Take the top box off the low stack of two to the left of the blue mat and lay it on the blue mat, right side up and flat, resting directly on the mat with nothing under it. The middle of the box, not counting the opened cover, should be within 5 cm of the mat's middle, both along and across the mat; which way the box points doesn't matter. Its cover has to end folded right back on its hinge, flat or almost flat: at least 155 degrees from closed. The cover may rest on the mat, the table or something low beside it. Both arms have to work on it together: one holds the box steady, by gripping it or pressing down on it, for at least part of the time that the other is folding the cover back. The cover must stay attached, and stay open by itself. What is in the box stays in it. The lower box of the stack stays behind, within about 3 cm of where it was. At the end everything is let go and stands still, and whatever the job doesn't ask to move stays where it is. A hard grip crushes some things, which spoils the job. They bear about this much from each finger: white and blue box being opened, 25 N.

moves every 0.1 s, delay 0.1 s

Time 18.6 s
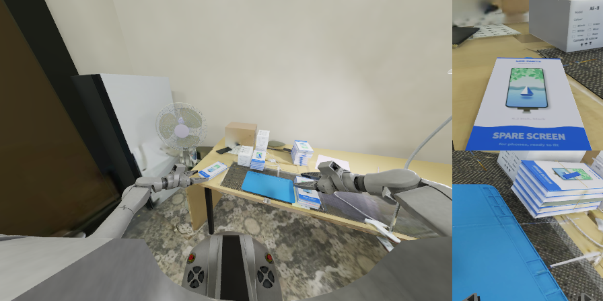C527 R599614386468559574573466559069e610585240 L463633423565533569572503431105e411584280 E500527

L502502503500500501495
L501501502500499501495
L500502501500499500495
L500503499500500500495
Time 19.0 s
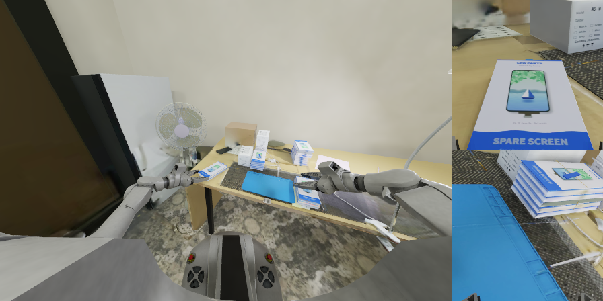C527 R599614386468559574573466559069e610585240 L464632424564533569572504431099e411583281 E500527

L499504499500500500495
L499502499500500501495
L499502499500500501495
L499502500499500500495
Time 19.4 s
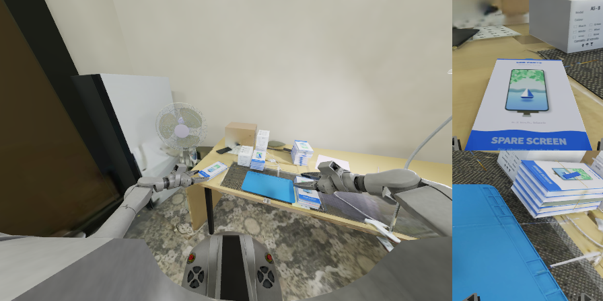C527 R599614386468559574573466559069e610585240 L464632424564533569572504431098e411584281 E500527

L499502500499500500508
hold
hold
hold
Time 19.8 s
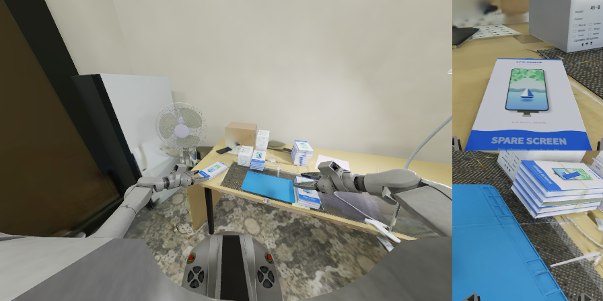C527 R599614386468559574573466559069e610585240 L464633424564533569572504431098e411584281 E500527

L496500496
L492499492500499500500
L490499489
L490500488
L491499490
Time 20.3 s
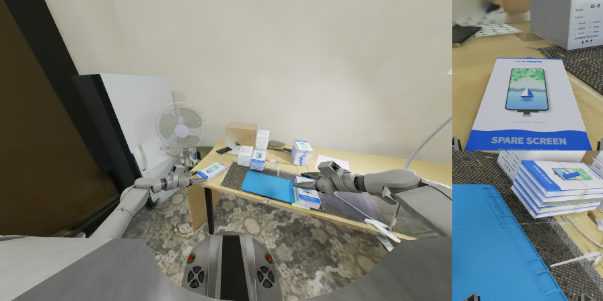C527 R599614386468559574573466559069e610585240 L460633420564533570573504432098e410584278 E500527

L493499491
L495499493500500499514
L496498494500500499512
L491486489503502502507
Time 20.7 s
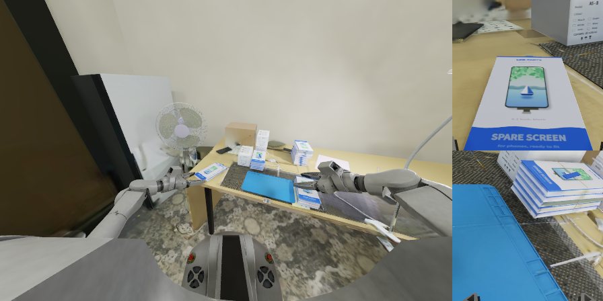C527 R599614386468559574573466559069e610585240 L458633417564534570573504432107e408584274 E500527

L485475484506503505500
L489472487509505509495
L496473491512507512495
L499481497521511521493
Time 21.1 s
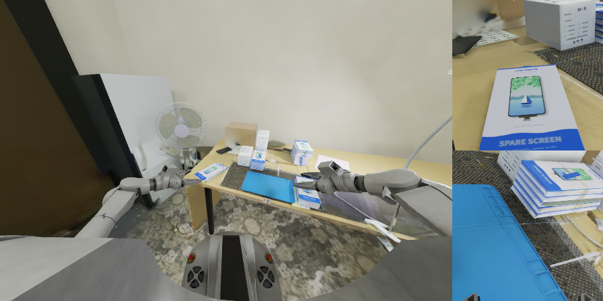C527 R599614386468559574573466559069e610585240 L454624413564533569567520429103e403582269 E500527

L500492499528515529493
L502497498530517531493
L501493500530517531493
L501492500531517531493
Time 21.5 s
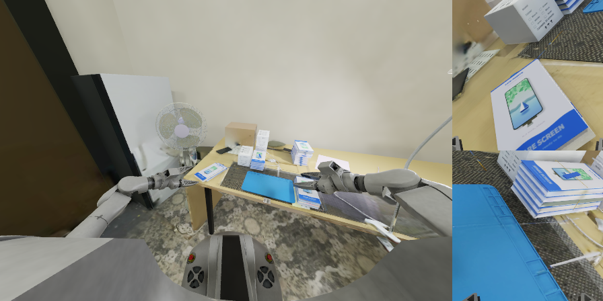C527 R599614386468559574573466559069e610585240 L454624411564534569531571436093e399578271 E500527

L502492500531517531493
L503493499530517531493
L503492499530518530493
L503492498517511516493
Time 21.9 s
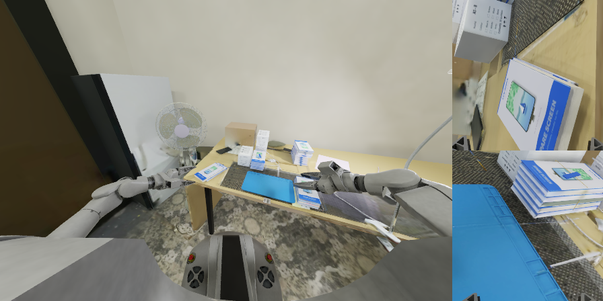C527 R599614386468559574573466559069e610585240 L454625411564534569479594473082e396572275 E500527

L503493499505504504493
L503497499501501501493
L504497498500501500495
L503498498
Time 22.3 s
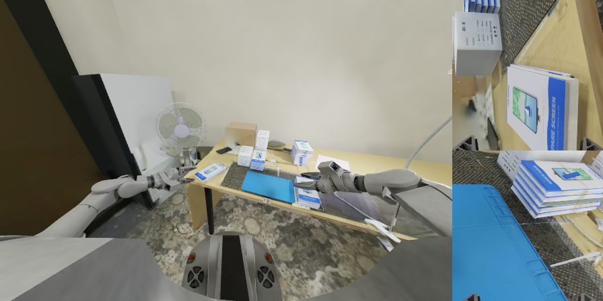C527 R599614386468559574573466559069e610585240 L455624410565534568474594478072e395570275 E500527

L502498499
L502498499
L502498500
hold
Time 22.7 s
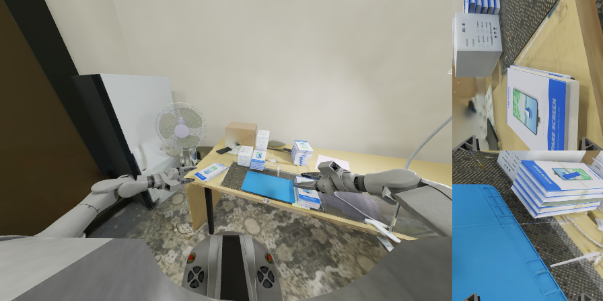C527 R599614386468559574573466559069e610585240 L455623410565534568474594478072e395570276 E500527

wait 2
L503511501501500499483
L505521502501501499483
L504518501500501499493
L505507507501500498500
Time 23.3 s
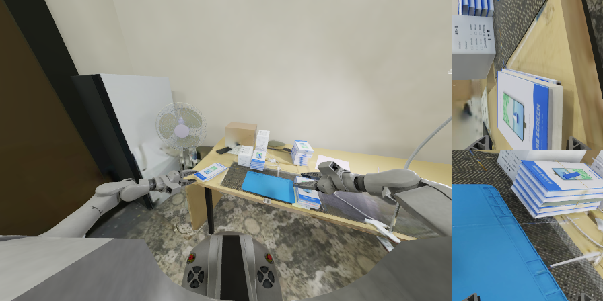C527 R599614386468559574573466559069e610585240 L456629411566532568475595479054e397571278 E500527

L509507509502500498500
L507505507
L506501507
L506501507501500500500
